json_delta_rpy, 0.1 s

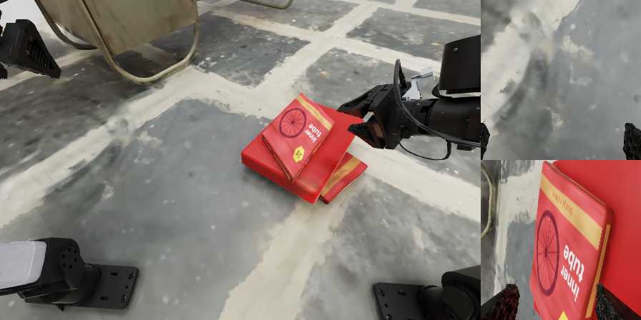R 320 -198 172, 66 48 -58, -25 -59 -77, 55. L 271 381 304, 44 2 -90, 2 -100 -1, 94. Camera -17 7 462, 60 6 -80, 6 -100 -3

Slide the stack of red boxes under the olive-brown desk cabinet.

{"right": {"position": {"x": -1.6, "y": -6.0, "z": -1.4}, "rotation": {"roll": -2.0, "pitch": -0.7, "yaw": 3.7}, "grip": 0.59}}
